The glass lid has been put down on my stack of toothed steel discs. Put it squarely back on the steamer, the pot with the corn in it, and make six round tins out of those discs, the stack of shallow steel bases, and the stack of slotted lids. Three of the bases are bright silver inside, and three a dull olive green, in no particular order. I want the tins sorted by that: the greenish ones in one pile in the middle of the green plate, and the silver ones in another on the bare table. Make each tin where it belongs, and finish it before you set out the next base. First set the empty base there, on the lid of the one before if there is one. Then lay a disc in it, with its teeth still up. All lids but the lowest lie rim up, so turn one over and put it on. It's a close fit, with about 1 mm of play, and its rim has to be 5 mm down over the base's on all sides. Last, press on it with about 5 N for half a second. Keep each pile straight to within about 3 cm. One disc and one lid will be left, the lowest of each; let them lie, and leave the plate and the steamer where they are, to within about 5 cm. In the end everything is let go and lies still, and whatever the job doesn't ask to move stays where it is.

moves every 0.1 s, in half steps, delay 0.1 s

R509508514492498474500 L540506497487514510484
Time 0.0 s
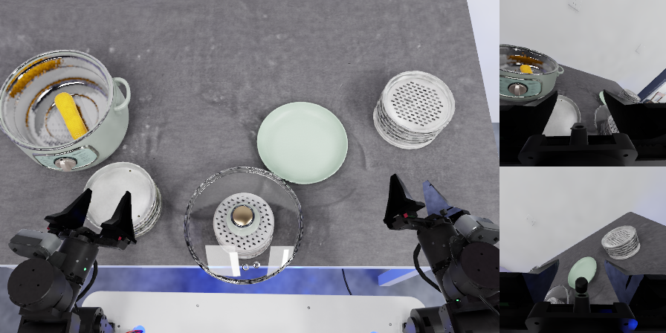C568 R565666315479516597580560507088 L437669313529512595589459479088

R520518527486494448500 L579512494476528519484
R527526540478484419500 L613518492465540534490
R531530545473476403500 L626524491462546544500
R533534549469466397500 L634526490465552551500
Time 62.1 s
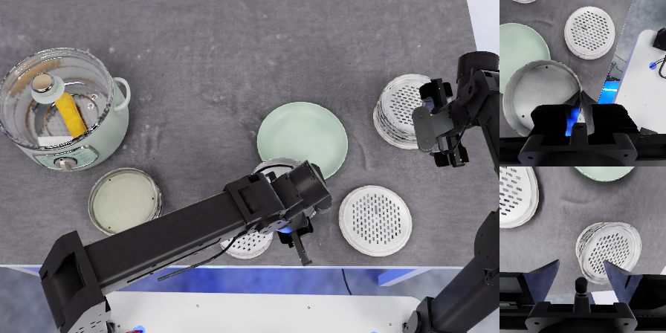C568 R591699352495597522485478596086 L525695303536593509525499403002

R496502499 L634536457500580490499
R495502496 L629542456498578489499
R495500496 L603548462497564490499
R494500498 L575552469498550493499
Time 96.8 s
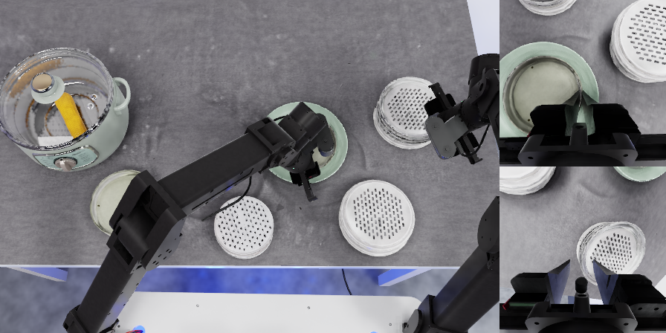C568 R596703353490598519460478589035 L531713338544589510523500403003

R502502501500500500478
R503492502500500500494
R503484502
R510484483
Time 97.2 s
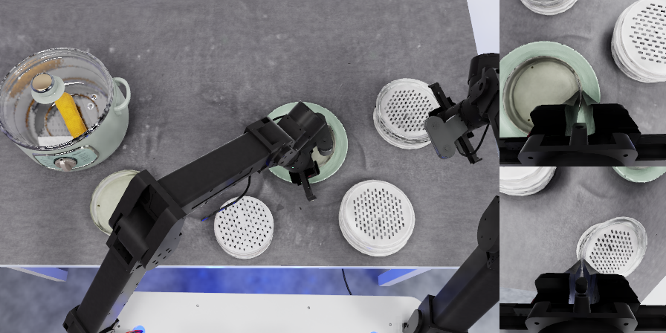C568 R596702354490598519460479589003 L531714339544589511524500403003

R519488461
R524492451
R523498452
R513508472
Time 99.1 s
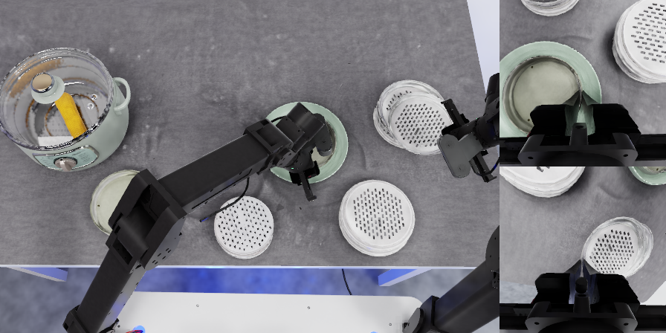C568 R600703344490598519460479589003 L532714339545588512524501403003

L500500500
hold
hold
R500496500500500500540 L498502499500500500514
R500490500500500500540 L498502499500500500509
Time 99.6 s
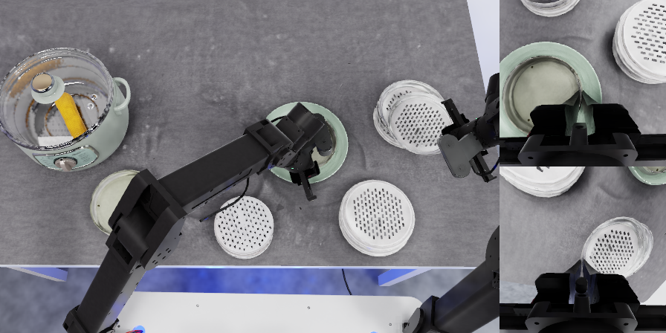C568 R600702344490598519460478589009 L532714339546588512524501403004

R501482496527500510540 L500492500499500502506
R500476490554500525540 L500482500
R500474503575500533540 L500460500
R496474519584498535526 L497448498
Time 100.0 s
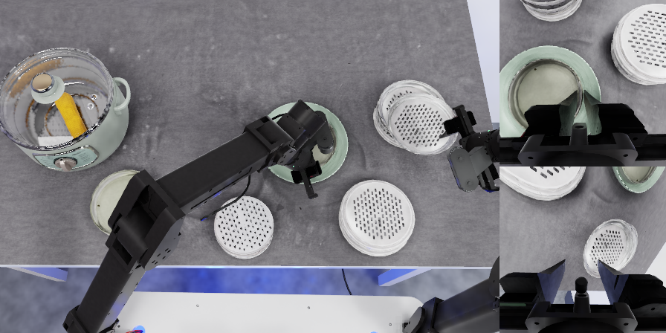C568 R600699342481590539465457583069 L532712339546588512523501403012

R491484528581498532510 L483444480515528504500
R492490531577498530500 L467454458531554508500
R487502540549500518500 L456460442543580512500
R484508548522500507500 L458456436552592514500
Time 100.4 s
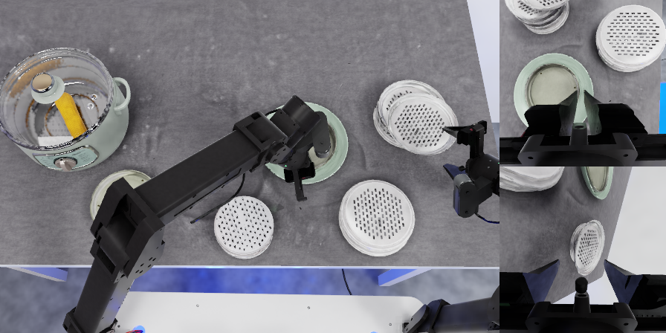C568 R599698345466558574478419554086 L528702335545588511503511401012

R484508545506500502500 L457450433556598512500
R488510536 L456450435556598512500
R497506525 L456452435555598513500
R499506514 L453454436556598514500
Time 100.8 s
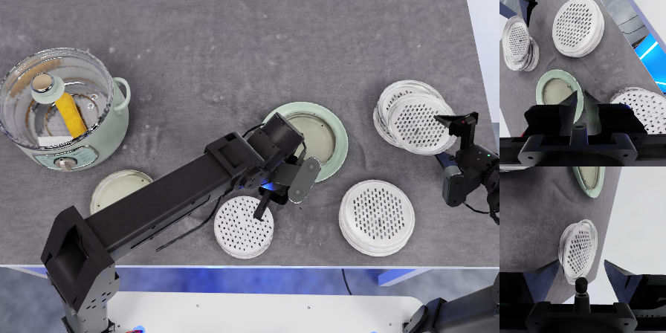C568 R596699352463552577479414547086 L520692322547588513447539425012

R501506506 L460464443546584514500
R500506503 L466470452539570511500
R502506501 L477488473523540509500
R503506502 L490498487511516506500
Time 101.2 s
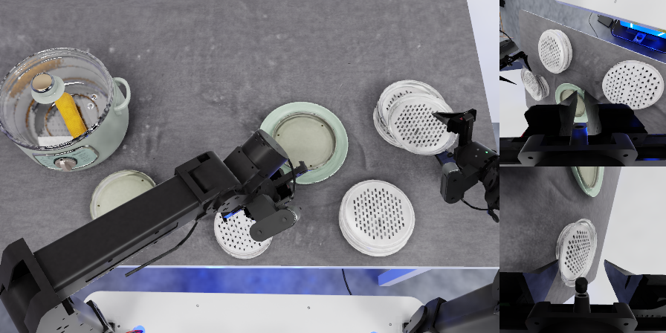C568 R595699354463552577479414547086 L513685313548587513418549471012

R503506502 L495506496
R502504501 L497504498
hold
hold
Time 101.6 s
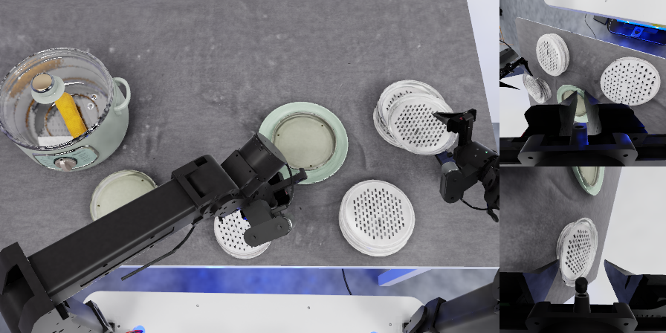C568 R596700354464552577479415548086 L513685312547587514416549476012

hold
R500494500500500500460 L516522505499500502540
R500486500500500500460 L534542511499500502540
R500476500500500500460 L539558511500500500540
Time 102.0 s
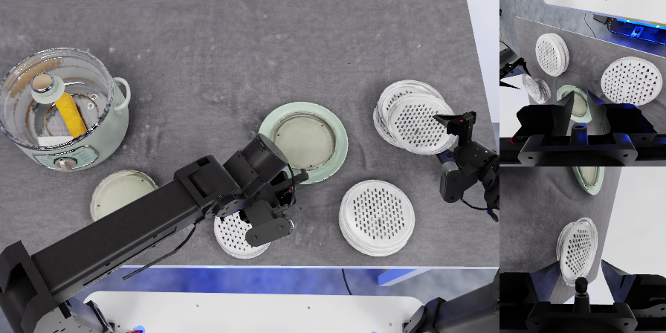C568 R596699354464553577479415548065 L514687312546588514416548476034

R498468499500500500460 L536558512500498497540
R498460499500500500460 L521550508500498497532
R500456497500500500472 L508542503500498500517
R500450497500500500491 L502520501
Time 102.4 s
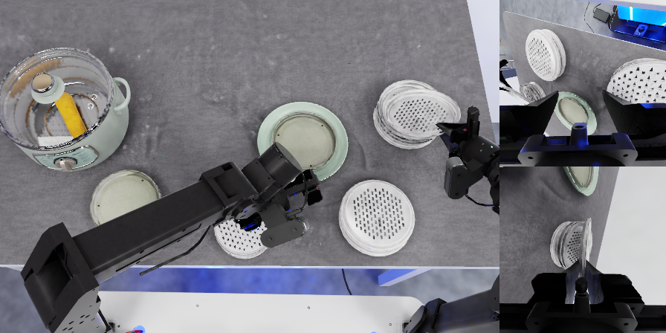C568 R596693354465552578479415548009 L519698314546588513416548476086

R500448497497500500492 L503508502
R498442499499500502492
R497442498
R488456496487518525492
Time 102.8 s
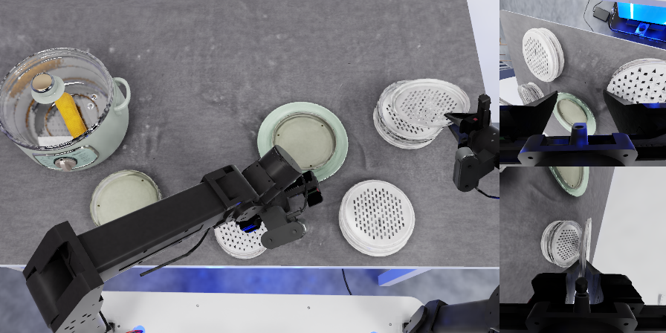C568 R596683354465552578479415548009 L519699314546588514416548476087

R480470493473536550492
R475480494462554571492
R475478494458562581492
R474478495458568583492
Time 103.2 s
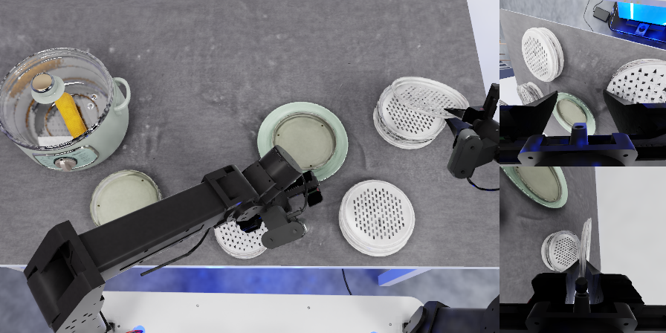C568 R592678354467555576517424562009 L519699314546588514416548476087

R474478495460570585492
R474482495461572586492
R475482497463572587492
R475482497464574585492
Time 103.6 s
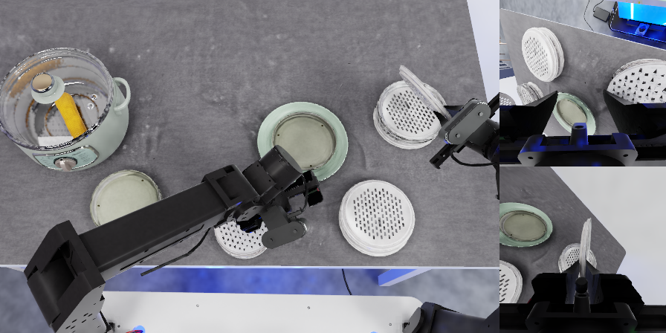C568 R587676352470559575574464557009 L519699314546588514416548475087

R475482497467574585492
R477482498471576583492
R477484498471576583492
R477488498473578584492
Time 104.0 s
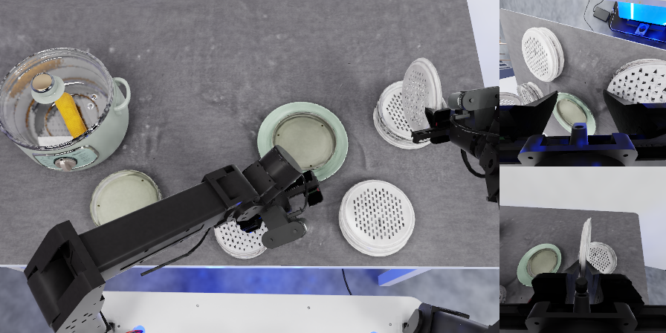C568 R581674351474561575596519519009 L519699314546588514416548475087

R477488498473578584492
R477488498477578582492
R477488498478578583492
R478490499481580583492
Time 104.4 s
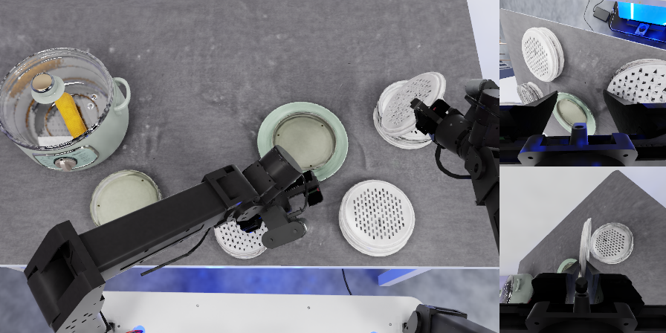C568 R576673350478563575571563468009 L519699314546588514416548475087

R482492501482580581492
R480492503484580583492
R480494503487580582492
R484496501490568570492
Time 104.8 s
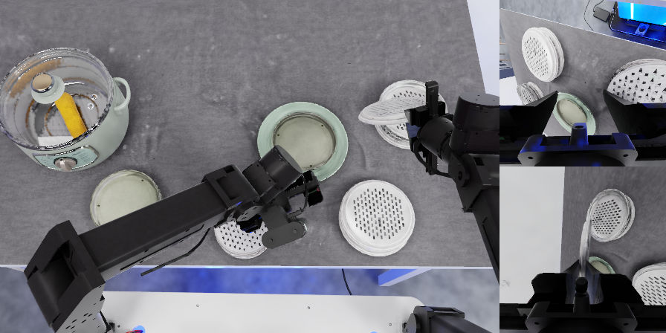C568 R570673350482563575509577437009 L519699314546588514416548475087

R489496502494558558492
R498492503498536533492
R504490505502516514492
R508490503504506501492
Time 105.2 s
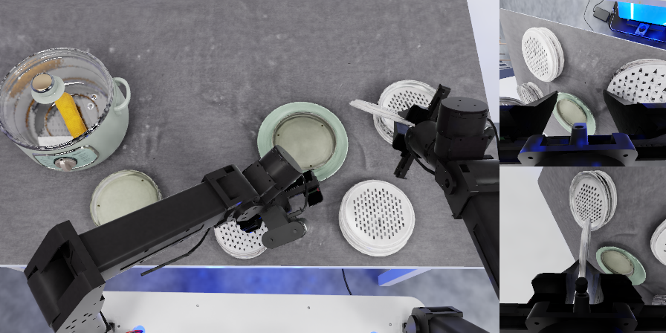C568 R567674350485563576466569436009 L519699314546588514416548475087

R506490505
R506490505
R505492504
R505492504
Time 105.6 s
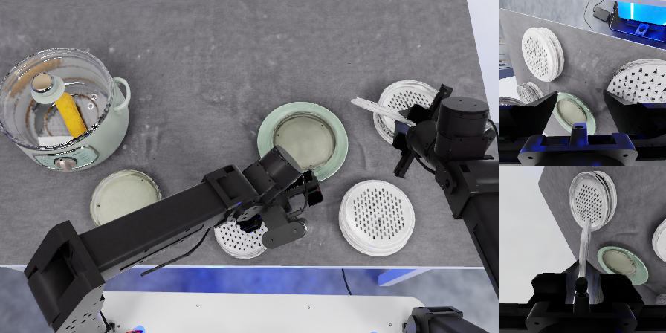C568 R568673350485562577465569437009 L519699314546588514416548475087

R503494502
hold
L490498497
L480498493
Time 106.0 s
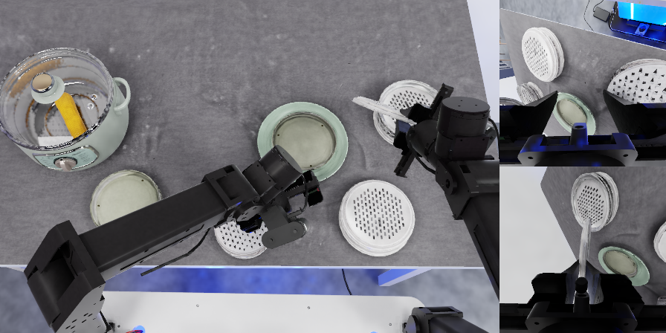C568 R568673350486562577465570438009 L519699314546588514416548475087

L472498491
L470498493
L470498493
L473498493
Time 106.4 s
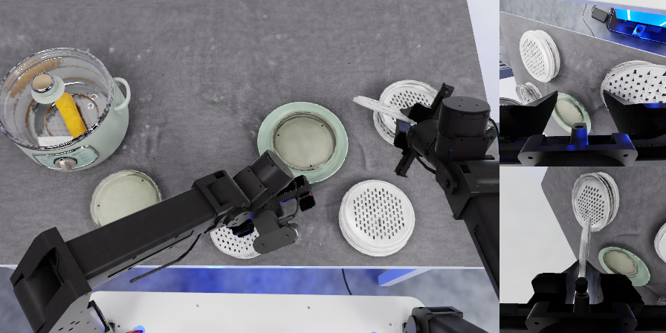C568 R568672350486562577466570438009 L515699312546588514416548475087

L474498491
L473500490
L479482492499504494500
L488466493500502490500
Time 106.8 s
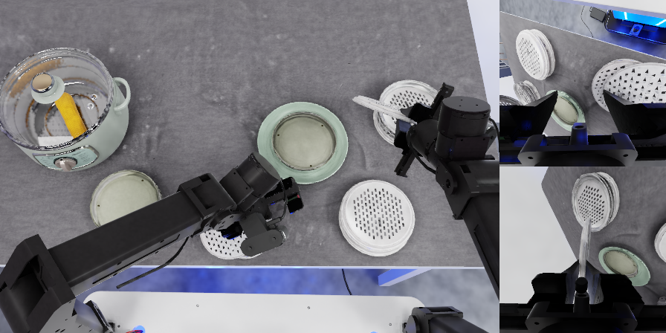C568 R568672350486562578466570438009 L510699311546588514416548475087

L449458482507502470500
L404460469511502456500
L368466460517504440500
L358474457521504431500
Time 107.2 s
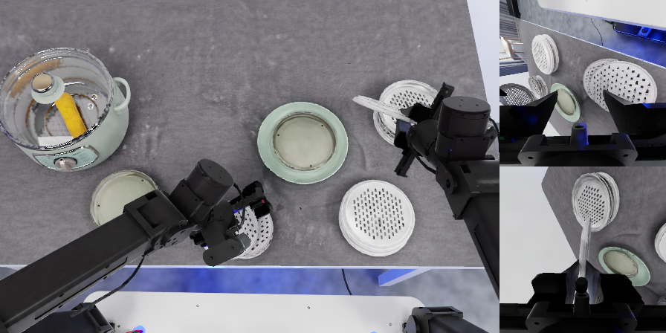C568 R568672350486562578466570438009 L496693307562576519427564477087

L389496462517506450500
L430506470514508468500
L472522484508508486500
L496532492505506494500
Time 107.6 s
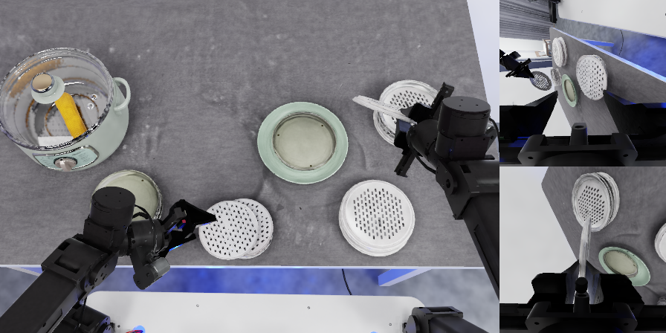C568 R568672350486562578466570438009 L476693302580555525448584482087

L520528503504504495500
L536522509
L536512512
L528508513
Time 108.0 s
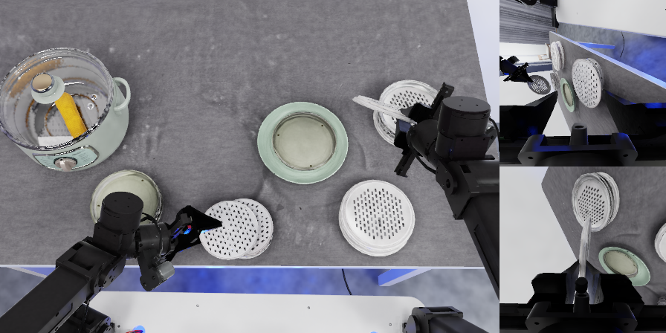C568 R568672350486562578466570438009 L480699302582553523449585485087

L516504509
L508504506
hold
hold
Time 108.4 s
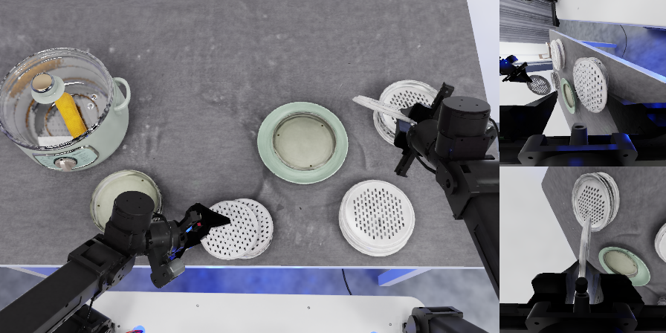C568 R568672350486562578466570438009 L483700303582552524450585485087

hold
hold
hold
hold
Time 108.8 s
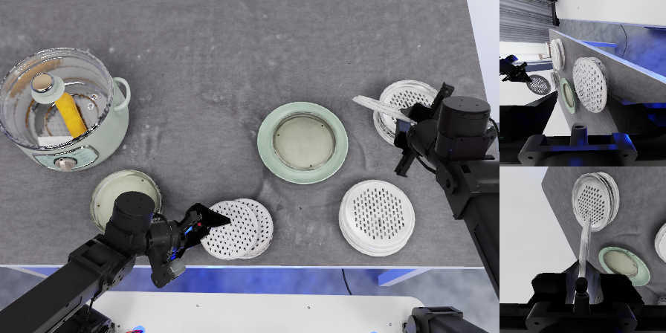C568 R568672350486562578466570438009 L483700303582552524450585485087

hold
L500494500500500500460
L500488500500500500460
L500482500499500502460
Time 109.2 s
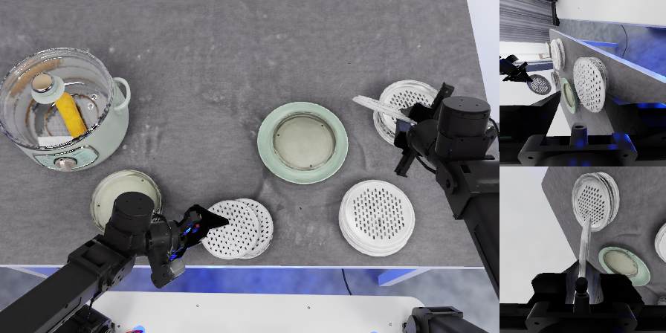C568 R568672350486562578466570438009 L483699303582552524450585485065

L500478500499500502460
L500474497499500502460
L500472497499500502473
L498470499499500502489
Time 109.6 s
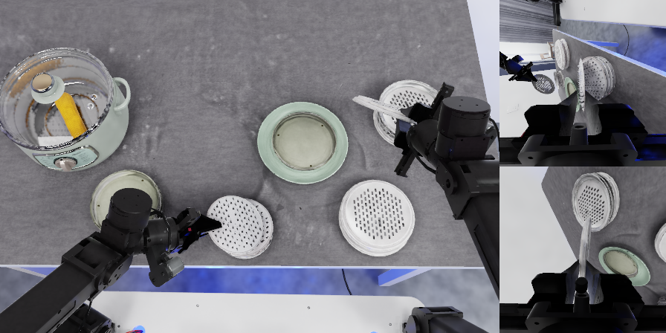C568 R568672350486562578466570438009 L483694304582551525451586487011

L495474496495500504490
L498464499497500500491
L498458499500500500491
L525470526490480510491
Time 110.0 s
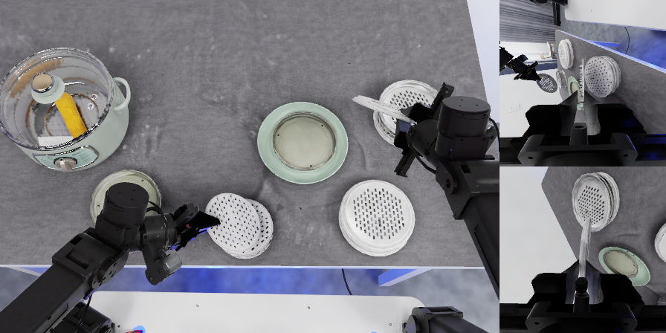C568 R568672350486562578466570438009 L483688303582552524450585486011

L554480555483460520491
L574492585481438523491
L580496597483426523491
L581502602491420516491
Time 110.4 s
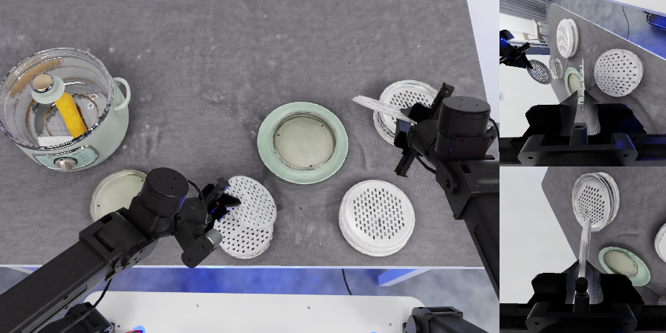C568 R568672350486562578466570438009 L494684314567564537446577466011

L581506602496420512491
L581512602506420505491
L581512599513422500491
L579520598522424494491
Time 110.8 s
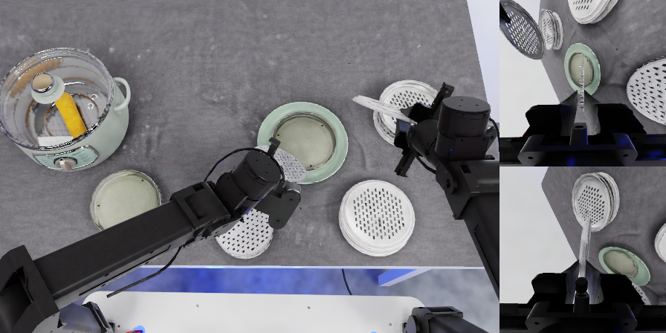C568 R568672350486562578466570438009 L512687332537568563462573443011

L579522598528428489491
L557536577526444489491
L538546553520460490491
L517546530513478492491
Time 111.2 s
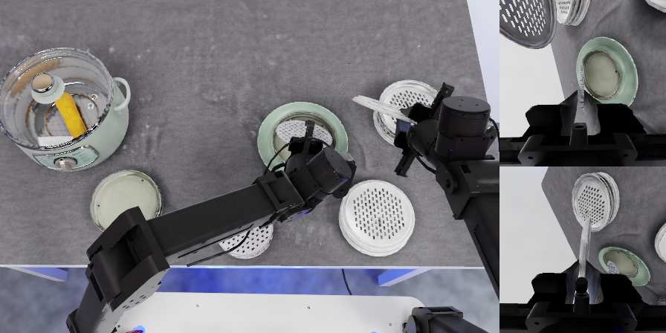C568 R568672350486562578466570438009 L525693347512557581487582444011

L508544513508490496491
L502522507
L501508506
L502500504
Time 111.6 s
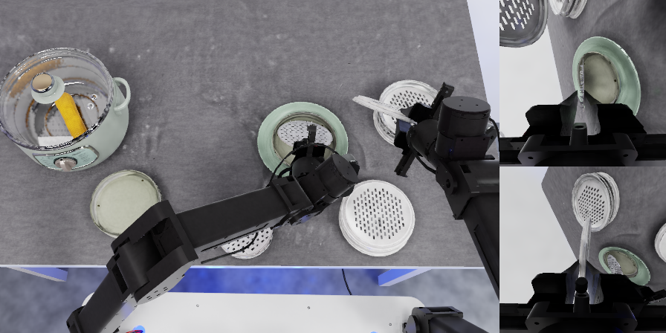C568 R568672350486562578466570438009 L527700350508554584492584447011

L500502503
L499502504
hold
hold
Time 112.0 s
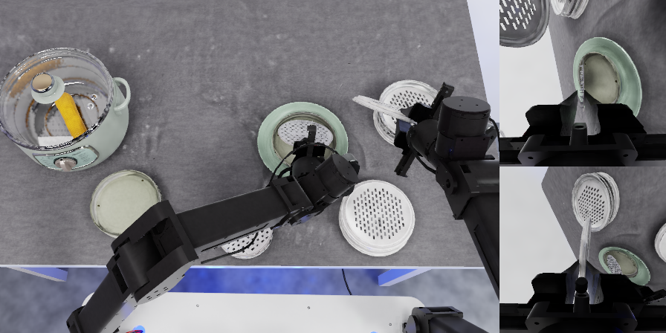C568 R568672350486562578466570438009 L527700350508553584493585447011

hold
hold
hold
hold
L498510499496500499536
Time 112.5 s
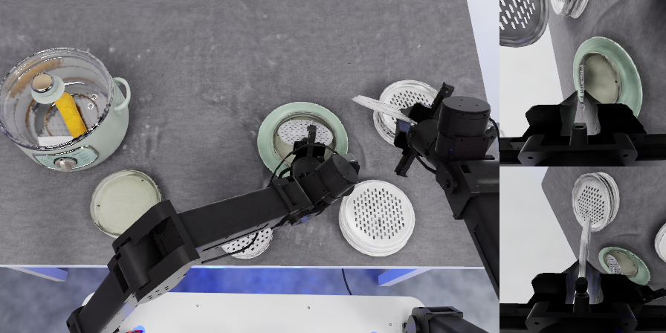C568 R568672350486562578466570438009 L527700350508553584493585448011

L497520498493500500536
L498524496487502500528
L501522496482502501508
L502520491480502503500
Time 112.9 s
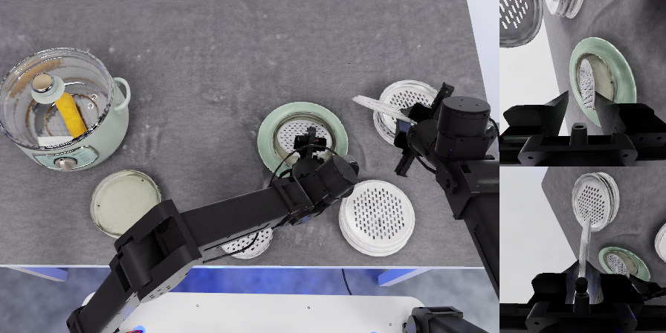C568 R568672350486562578466570438009 L527702349508556582492583444045

L499520492480500503500
L496526485480500503500
L497528480479502502500
L497522478482502501500
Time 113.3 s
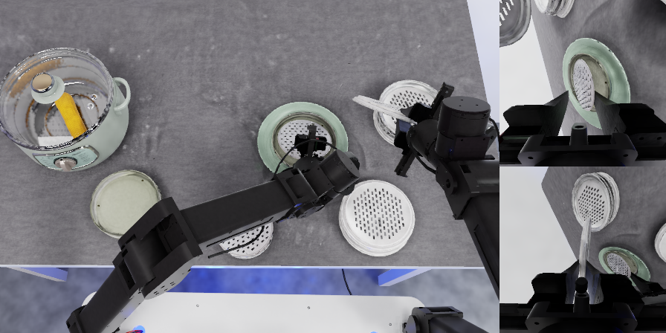C568 R568672350486562578466570438009 L527705348507564576492577436045

L498516476483502503500
L497504478487500500500
L497498480490500500500
L497478470493500500500
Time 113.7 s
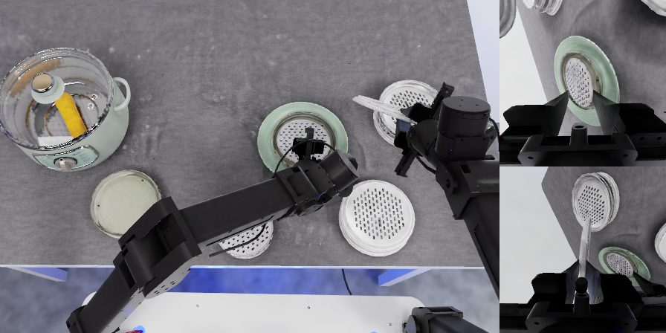C568 R568672350486562578466570438009 L526707346506570571491571430045

L499460462
L501454471
L500458487
L496478495
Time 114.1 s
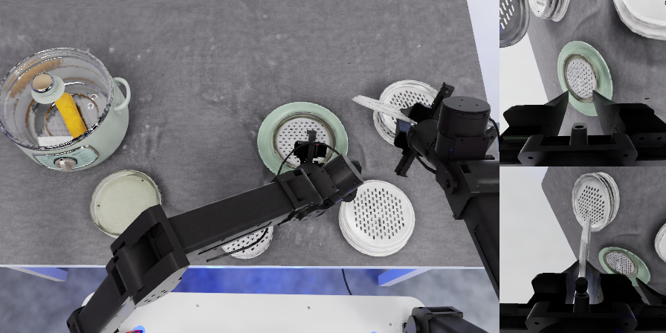C568 R568672350486562578466570438009 L526701341507571570492570429045

L495490496
L495498496
L495498496
L497498498
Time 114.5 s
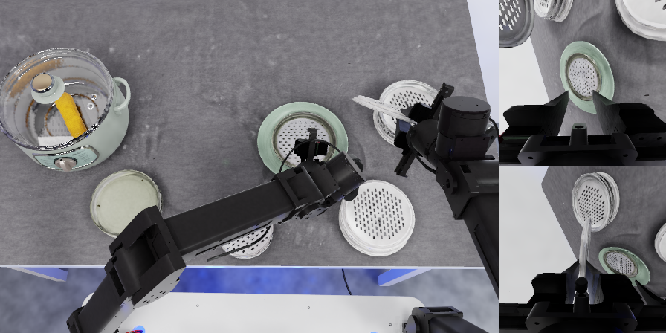C568 R568672350486562578466570438009 L526699341506571570491570429045

L497498498
hold
hold
hold
hold
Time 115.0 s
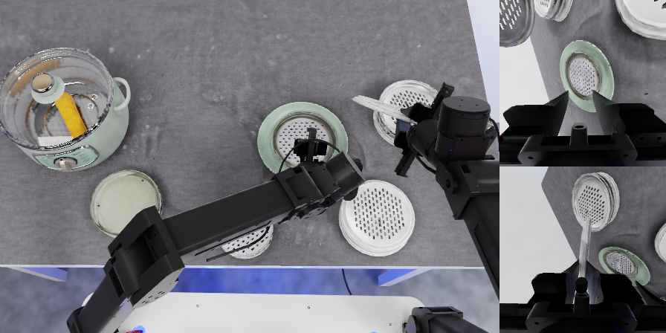C568 R568672350486562578466570438009 L526699341506572570491570429045

hold
L501488498500502500479
L501474498500502500479
L455476484493478482488
L411490469488454466500
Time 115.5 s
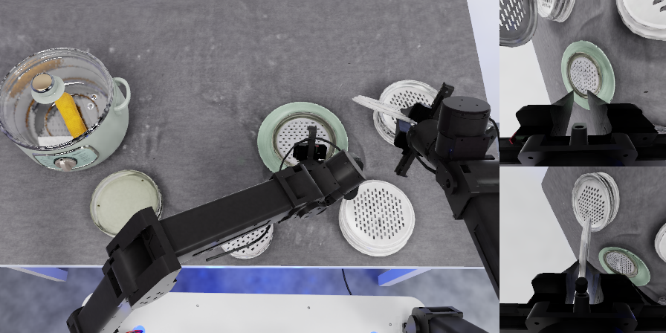C568 R568672350486562578466570438009 L525696340506572569493569428025

L376502456481432451500
L362506455482422444500
R459504495505500486492 L360502451483416443500
R421510489511498471492 L362502450484414441500
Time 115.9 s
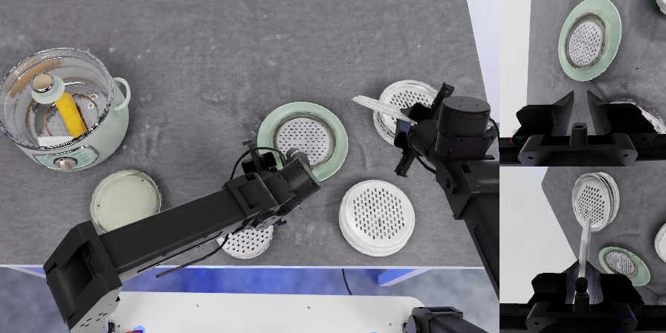C568 R567672350487561578467571438009 L501696332500578563541557429025

R385526484523500462492 L361504449486412442500
R379540485530506460492 L359504448486410445500
R377552488536508465492 L359502448486410448500
R380554491540510470492 L359504448486408448500
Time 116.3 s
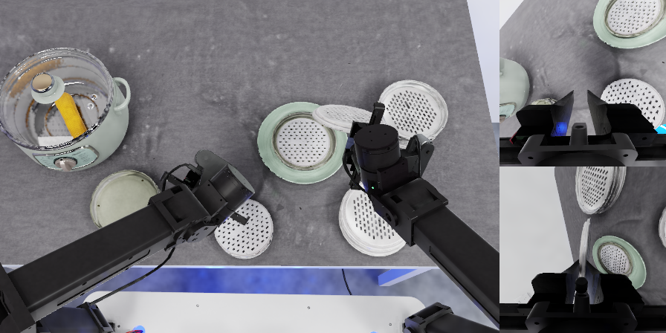C568 R544679347498552585488584448009 L473696322496584554588529462025

R403550493537510480492 L379504455489420457500
R423544493531508488492 L400504463491434466500
R465522497519508494492 L445502480494462481500
R490508497510504497492 L480500490498486493500
